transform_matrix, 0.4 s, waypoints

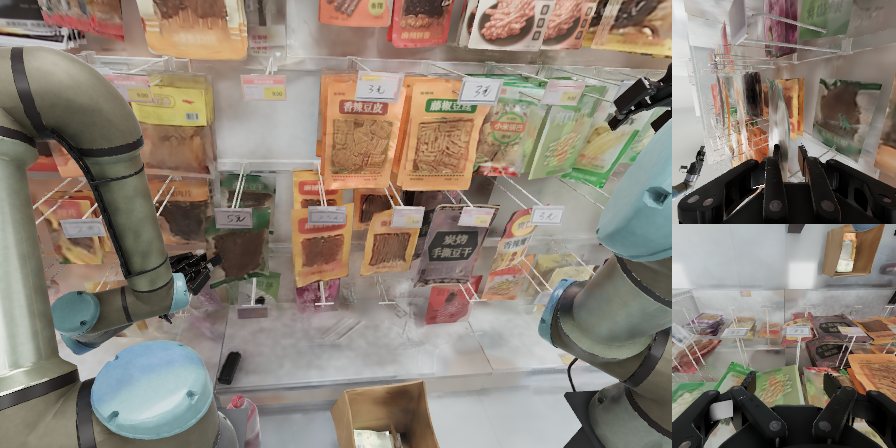R 368 -432 831, 45 0 -89, -1 100 0, 88. L 439 410 460, 60 -78 17, 79 61 0, 26. Camera -255 203 1042, 82 -10 -57, -8 -99 6
right matrix: -0.893 -0.006 0.450 0.368 -0.006 1.000 0.001 -0.432 -0.450 -0.002 -0.893 0.831; gripper: 0.088
left matrix: 0.105 0.793 0.601 0.439 -0.137 0.610 -0.781 0.410 -0.985 0.000 0.173 0.460; gripper: 0.026

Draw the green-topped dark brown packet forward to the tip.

left matrix: 0.104 0.793 0.600 0.449 -0.137 0.609 -0.781 0.422 -0.985 0.000 0.172 0.459; gripper: 0.039
